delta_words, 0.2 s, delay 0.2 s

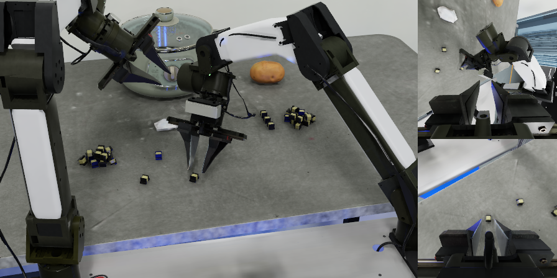R -23 722 1043, -23 83 -52, -91 0 41, 26. L -88 521 1045, 72 67 16, 65 -74 15, 25. Camera 748, 0 53 85, 100 0 0

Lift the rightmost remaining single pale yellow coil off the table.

R left 2 down 10 near 2 ccw 1 tipleft 1 close 26 L right 0 open 1
